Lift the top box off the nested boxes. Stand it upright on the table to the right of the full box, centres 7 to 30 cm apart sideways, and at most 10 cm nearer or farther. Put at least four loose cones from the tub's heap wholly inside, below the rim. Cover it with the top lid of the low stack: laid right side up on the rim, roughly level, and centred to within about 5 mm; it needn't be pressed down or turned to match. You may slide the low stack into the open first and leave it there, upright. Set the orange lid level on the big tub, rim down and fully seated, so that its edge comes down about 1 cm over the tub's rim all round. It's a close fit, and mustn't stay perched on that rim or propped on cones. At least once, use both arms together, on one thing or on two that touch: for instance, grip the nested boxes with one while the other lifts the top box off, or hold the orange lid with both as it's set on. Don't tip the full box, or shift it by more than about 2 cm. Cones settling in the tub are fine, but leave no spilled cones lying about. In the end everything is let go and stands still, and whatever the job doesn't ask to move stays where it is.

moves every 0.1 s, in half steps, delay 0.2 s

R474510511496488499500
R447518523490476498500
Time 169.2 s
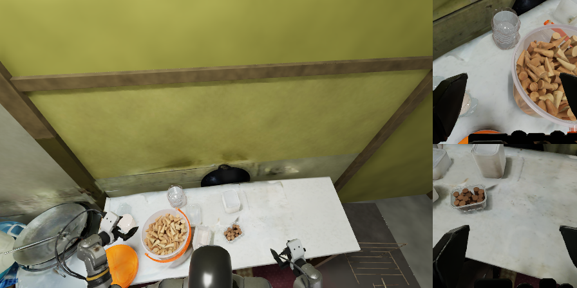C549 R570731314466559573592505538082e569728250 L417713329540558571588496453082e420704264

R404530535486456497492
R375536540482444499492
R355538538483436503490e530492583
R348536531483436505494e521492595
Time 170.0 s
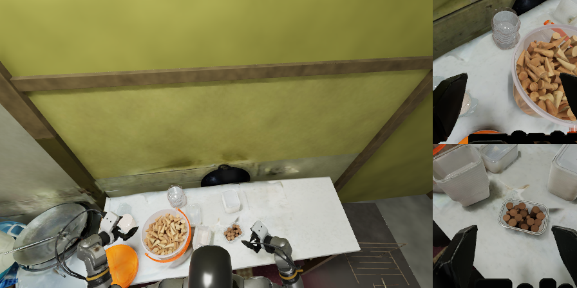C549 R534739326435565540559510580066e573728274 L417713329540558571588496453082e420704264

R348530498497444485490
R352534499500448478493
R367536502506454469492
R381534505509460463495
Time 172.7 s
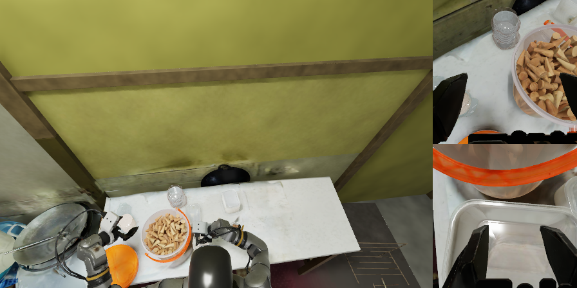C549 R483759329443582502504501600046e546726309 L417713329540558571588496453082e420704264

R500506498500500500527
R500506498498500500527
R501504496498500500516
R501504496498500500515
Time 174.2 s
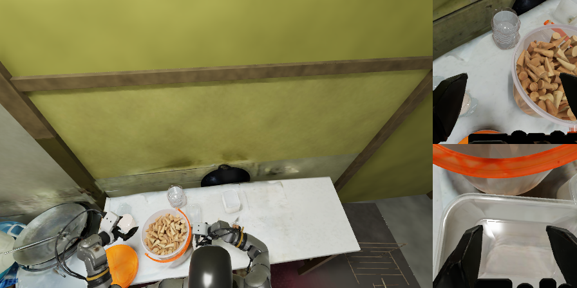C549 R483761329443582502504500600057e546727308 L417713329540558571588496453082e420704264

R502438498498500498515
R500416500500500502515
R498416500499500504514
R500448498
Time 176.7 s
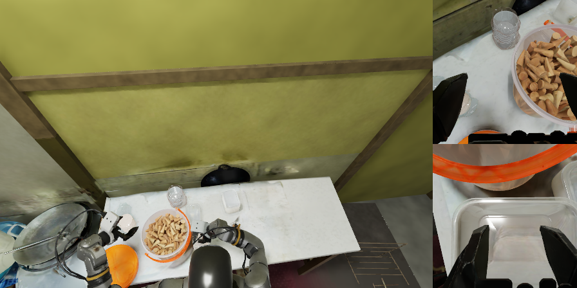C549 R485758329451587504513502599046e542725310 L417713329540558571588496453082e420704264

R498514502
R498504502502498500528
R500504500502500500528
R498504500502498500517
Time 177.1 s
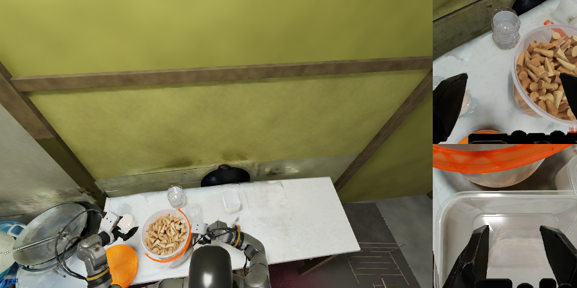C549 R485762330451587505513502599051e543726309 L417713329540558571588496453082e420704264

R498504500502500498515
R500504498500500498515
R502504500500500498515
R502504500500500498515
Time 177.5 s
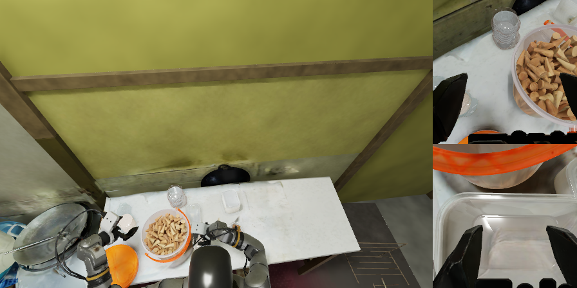C549 R484762330450587505512501599058e543727309 L417713329540558571588496453082e420704264

R502504498500500498515
R502504498498500500515
R502504500498500500515
R500504498498500500515
R500504498500500500515
R502502498500502500515
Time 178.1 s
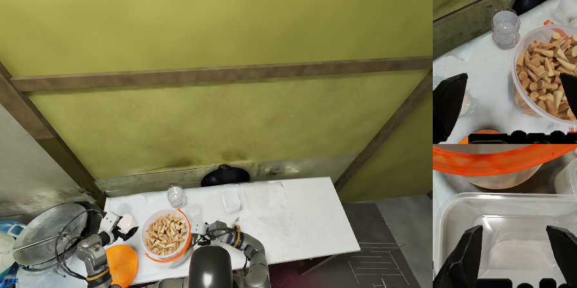C549 R484762330450587505512501599058e543727309 L417713329540558571588496453082e420704264

R502502498500502498515
R502504498498500500515
R502504498498500498515
R500504498498500500515
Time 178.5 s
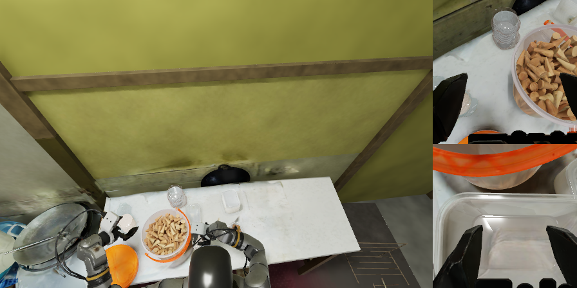C549 R484762330450587506512500599058e543727309 L417713329540558571588496453082e420704264

R502504498498502500515
R502504498498502500515
R502492498498502500515
R502482500498502500515
R502456500498500500515
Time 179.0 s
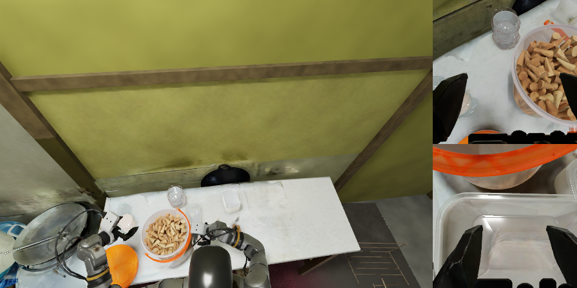C549 R484762330451587505512500599058e543726309 L417713329540558571588496453082e420704264

R496432499500496502515
R495428495500492502515
R499436494498492502515
R501462496498494502515
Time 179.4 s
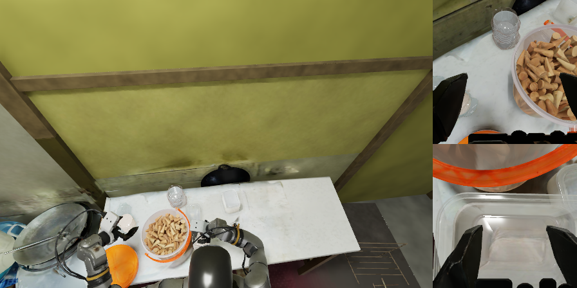C549 R484755330451587506511499599058e542723312 L417713329540558571588496453082e420704264

R503482496498498502515
R500492498498500502515
R500492500498500502515
R500494500498500502515
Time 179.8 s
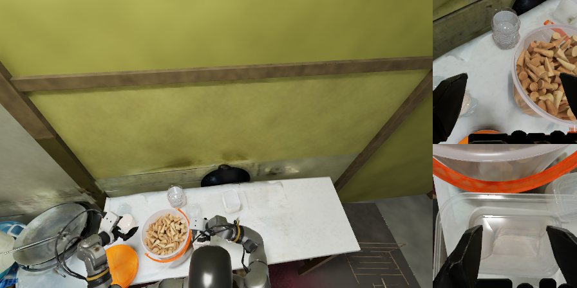C549 R484749330451587504508500600058e541719314 L417713329540558571588496453082e420704264

R500494500500500502515
R500494500500500502515
R500496500500500502515
R500498502500500500515
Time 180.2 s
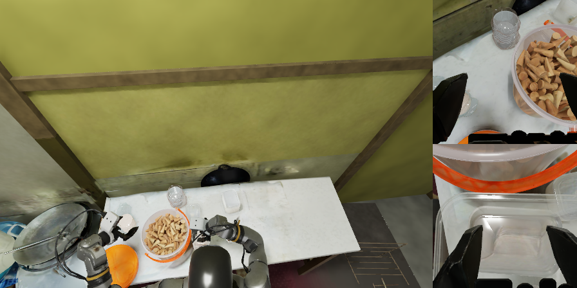C549 R484749330451587504508501600058e541719314 L417713329540558571588496453082e420704264

R500500502500500500515
R500500500500500500515
R500502498500500500515
R500502498500500500515
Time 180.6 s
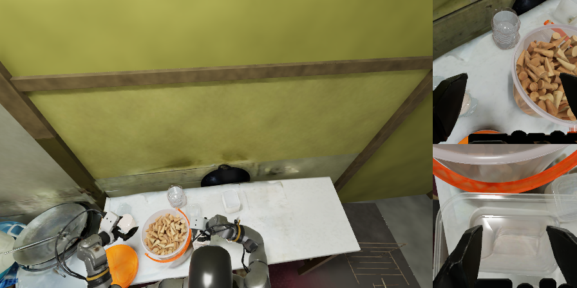C549 R484748330451587504508500600058e541719314 L417713329540558571588496453082e420704264

R500502500500500500515
R500500500500500500515
R500500500500500500515
R526496511500494500515
R553490524500488500515
R593492527500480500515
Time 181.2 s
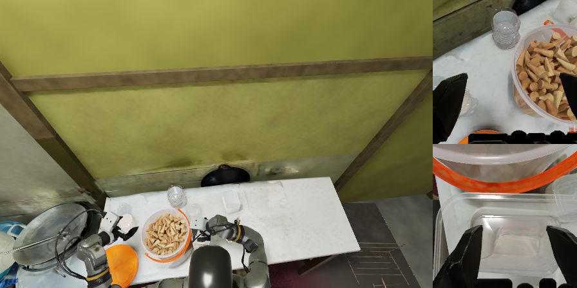C549 R485748330450587503508501600058e543718314 L417713329540558571588496453082e420704264

R612494521500474502515
R630510510500478502515
R626518499499478504515
R624530490501482504515
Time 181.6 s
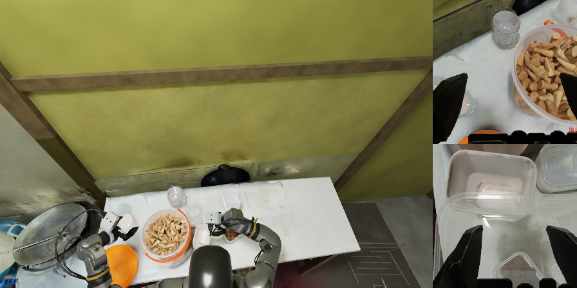C549 R503748335452588500501501600058e559713310 L417713329540558571588496453082e420704264

R623534492505486505515
R621548486508490503515
R621554486508494503515
R611564482508496501515
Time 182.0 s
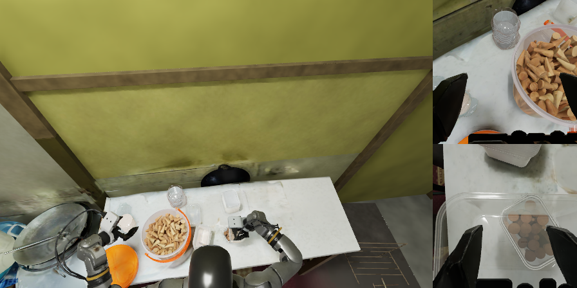C549 R527756332451587493493504600058e574712297 L417713329540558571588496453082e420704264

R606572479508498501515
R583570481506498499515
R566564484506498499515
R536554490504498499515
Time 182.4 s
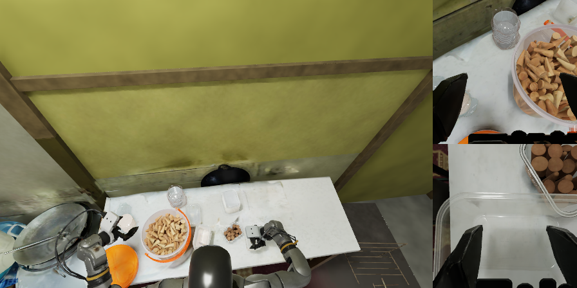C549 R546769327450586493492503600058e578714287 L417713329540558571588496453082e420704264

R522550492502500498515
R511540496500500498515
R509534496498500498515
R509520496498500498515
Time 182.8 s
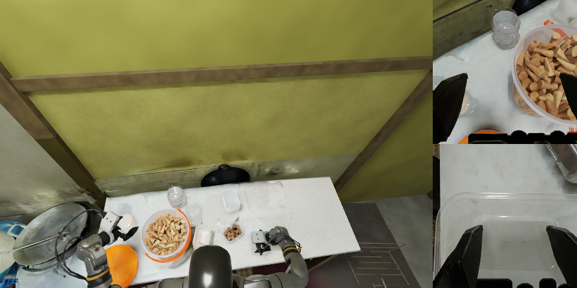C549 R551778325450586495491500600058e577718286 L417713329540558571588496453082e420704264

R507510497498502498515
R507504497498502498487
R505502497498500500487
R505502497498500500490
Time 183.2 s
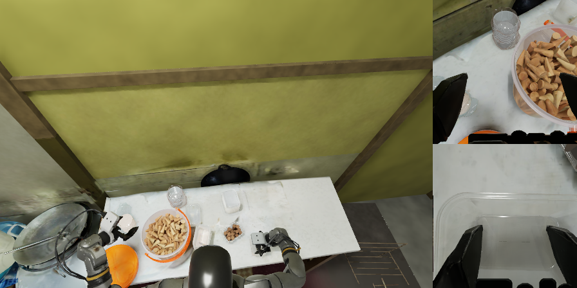C549 R552781325450587495491500600057e576720286 L417713329540558571588496453082e420704264

R505502497
R503502496
R500500500
hold
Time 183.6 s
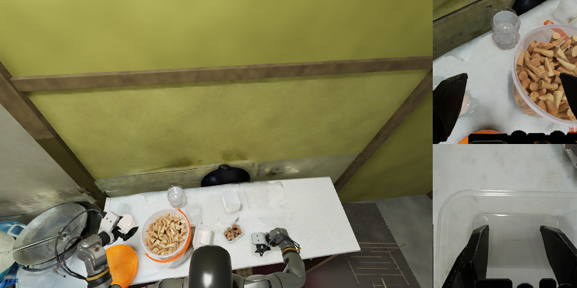C549 R552781325450587495491501600046e576720286 L417713329540558571588496453082e420704264

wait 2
R500470500
R500442500
R489426504
R478430508
R443442510503498505500
R418450513505496505500
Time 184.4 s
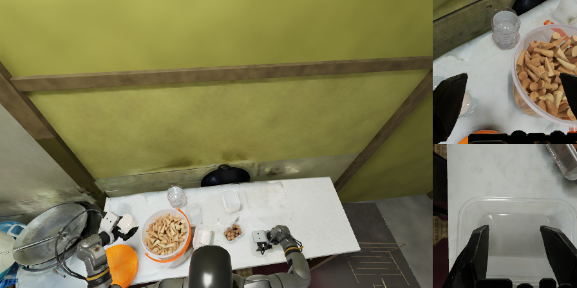C549 R552773325451587494490501600046e578715285 L417713329540558571588496453082e420704264

R405454517507496505500
R410458516505498505500
R395450515503498505495
R379442514504496503495
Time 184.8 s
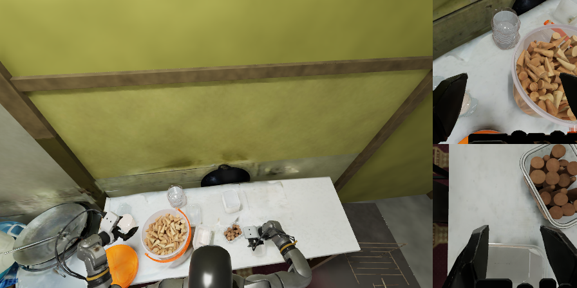C549 R539764328450586495487498599046e578713288 L417713329540558571588496453082e420704264

R368434512502496502495
R370432509
R375430507498502498500
R377428504499504496500
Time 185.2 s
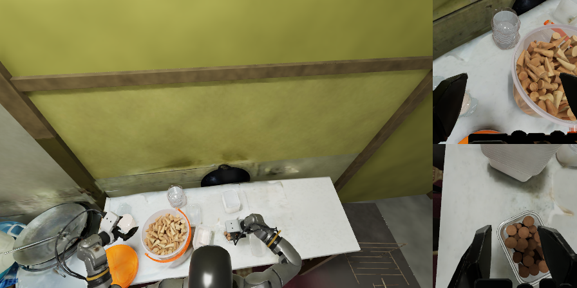C549 R517753332447585496483494598041e571714298 L417713329540558571588496453082e420704264

R380428502499504496494
R381426505501506496494
R381434507505510495493
R381442507507512493500
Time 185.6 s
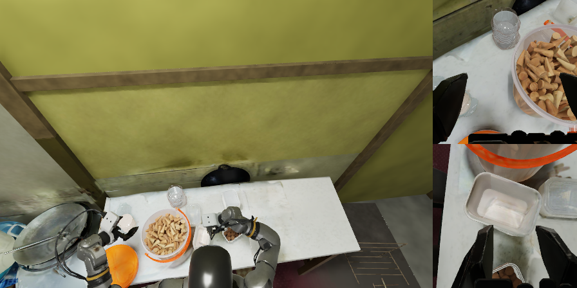C549 R493738333447585497481492598037e553710314 L417713329540558571588496453082e420704264

R395474507516512493494
R410500512522514492500
R436522515525510495500
R452528516525508496500
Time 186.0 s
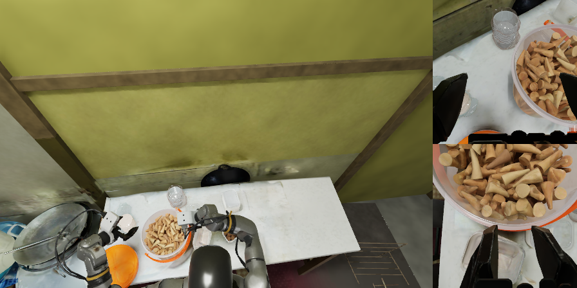C549 R471730331450587502483488598029e532703319 L417713329540558571588496453082e420704264

R478518518518506499500
R488506510510502500500
R498496510506502501500
R497496508
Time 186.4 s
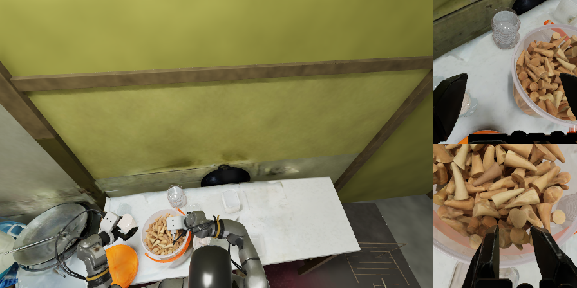C549 R464734332453587513486479597028e523704317 L417713329540558571588496453082e420704264

R497494506
R497494506
R497496504
R498496502
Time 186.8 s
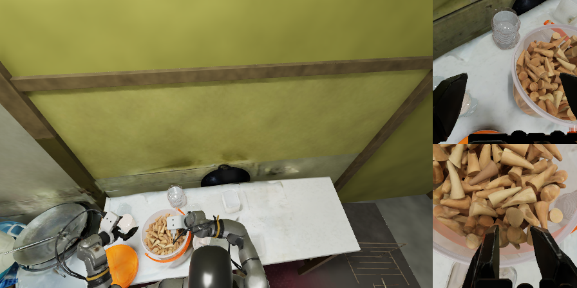C549 R464735333453587514487477597028e523704317 L417713329540558571588496453082e420704264

R498496500
hold
hold
hold
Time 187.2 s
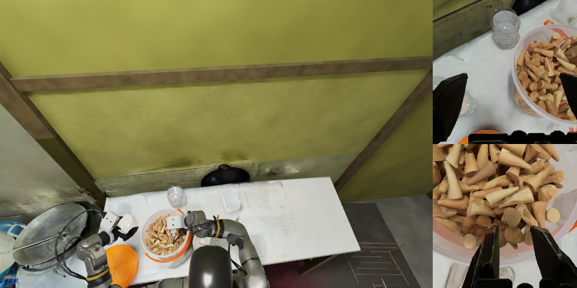C549 R464734333453587515487476596028e523705317 L417713329540558571588496453082e420704264

hold
R493514503
R489528504
R489534504
R493530505
R495526505
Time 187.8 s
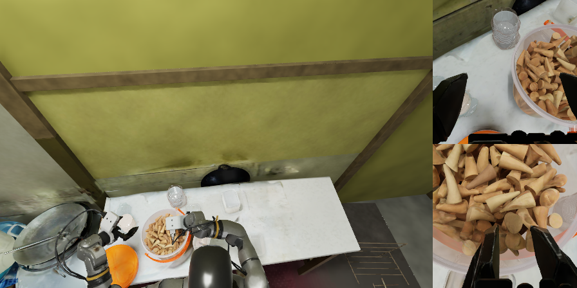C549 R462736333452587515487476596028e523706317 L417713329540558571588496453082e420704264

R495526505
R497518504
R500510502
R502506500500500498472
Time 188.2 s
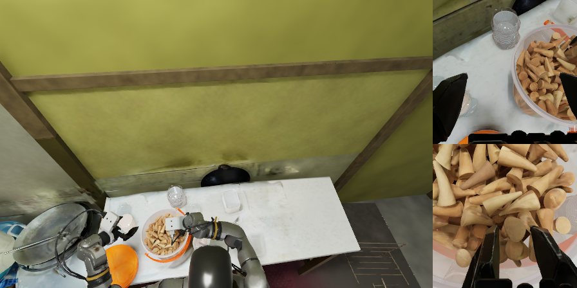C549 R461740334452587515487476596028e522708316 L417713329540558571588496453082e420704264

R500506498500500498472
R502506500500500498483
R502506500500500498483
R502506500500500498484
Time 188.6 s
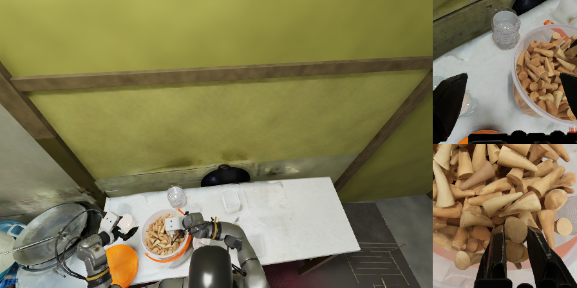C549 R461740334452587515487476596018e522708316 L417713329540558571588496453082e420704264

R502504500
R502506500
R502506500
R502506500
R502504500
R502504500
R504506501
R504506501
R506484499
R511464498
R515436495
R518420491
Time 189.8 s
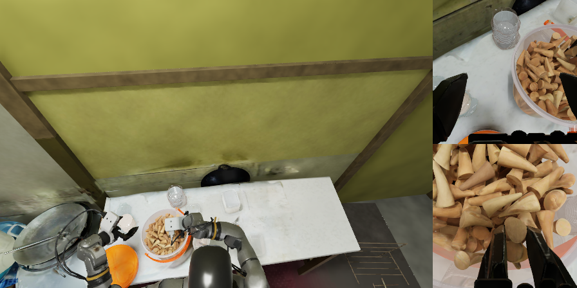C549 R461739334453587516487475596017e522707316 L417713329540558571588496453082e420704264

R526422491492500501490
R534428492488498500490
R558458492482498499490
R576484494478498498490
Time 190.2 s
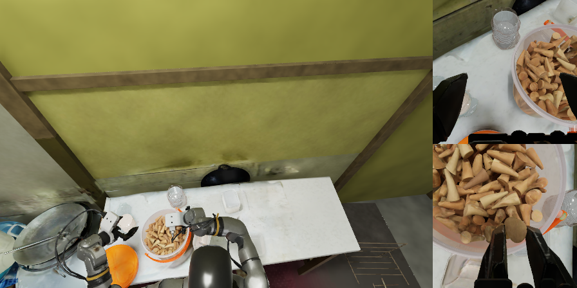C549 R465726335453587517486474596017e524699318 L417713329540558571588496453082e420704264

R604526489476504498490
R622552488476510498490
R629572483478516500490
R626574480482520501490
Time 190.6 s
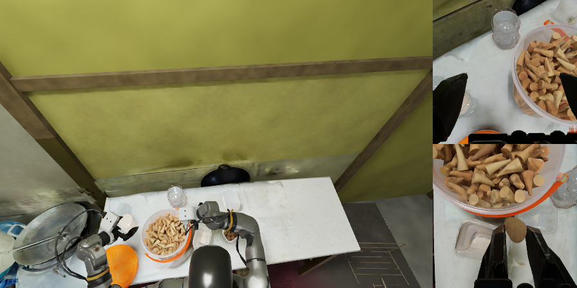C549 R480725335455589509490485598017e536698319 L417713329540558571588496453082e420704264

R624574480486526499490
R622570480488528500490
R625568482490534498490
R625564484492536499490
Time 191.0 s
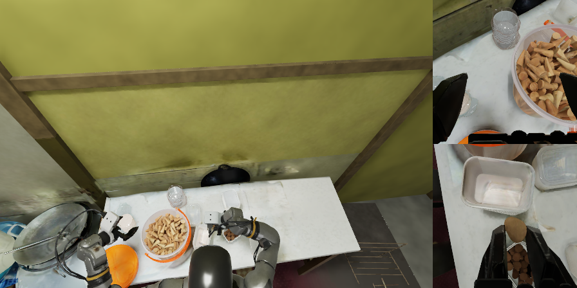C549 R505741333457590504506498600017e557710312 L417713329540558571588496453082e420704264

R627556483492542497490
R631550485493548495490
R631538485493552493490
R629532485491552492490
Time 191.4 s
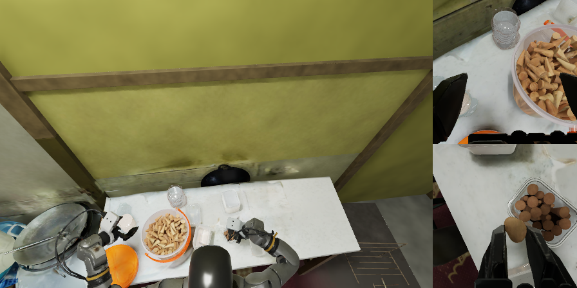C549 R529755328462592506531506595016e573716295 L417713329540558571588496453082e420704264

R606522489493546493490
R583520491495540493490
R545532496498522498490
R527544497498510498490
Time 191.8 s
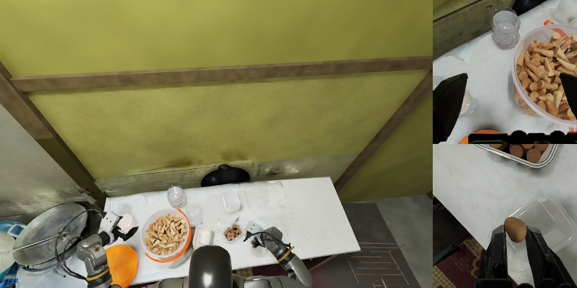C549 R550762324470595511558509581016e579717281 L417713329540558571588496453082e420704264

R510552500
R507558495
R505540495
R505520493
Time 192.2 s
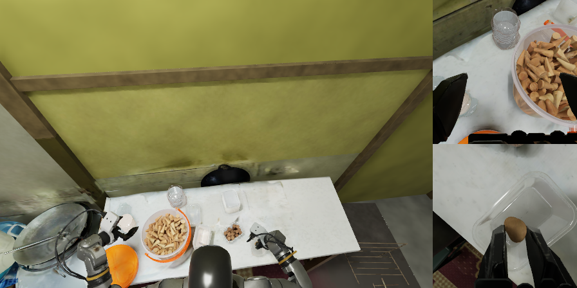C549 R554769325472595513564509576016e579719278 L417713329540558571588496453082e420704264

R505506493498500500516
R503502492498500500516
R503502494498500500513
R503502494
